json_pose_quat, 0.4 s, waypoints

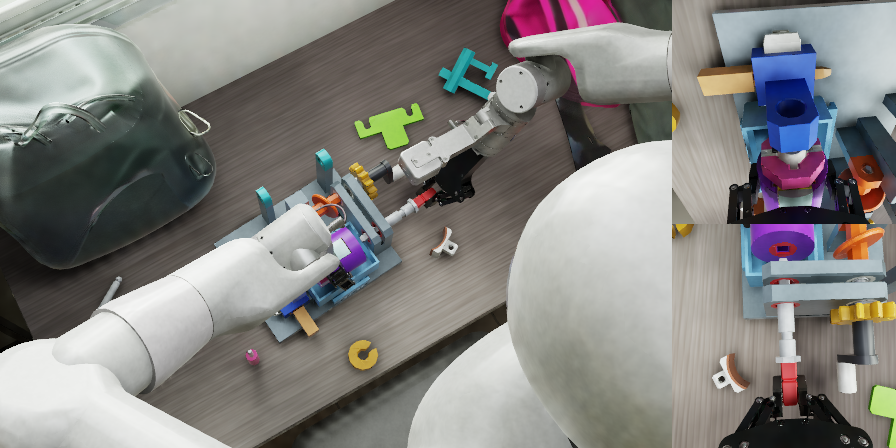R 353 -143 74, 0 50 -86, 100 6 4, 14. L 343 30 74, 8 -27 -96, 100 5 7, 60. Camera 52 198 1220, 27 -16 -95, -51 -86 0
{"right": {"position": [0.353, -0.143, 0.074], "rotation": [0.177, -0.657, -0.707, -0.192], "gripper": 0.014}, "left": {"position": [0.343, 0.030, 0.074], "rotation": [0.122, 0.684, 0.716, -0.070], "gripper": 0.060}}

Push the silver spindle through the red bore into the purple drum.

{"right": {"position": [0.352, -0.133, 0.074], "rotation": [0.178, -0.657, -0.707, -0.192], "gripper": 0.000}, "left": {"gripper": 0.019}}
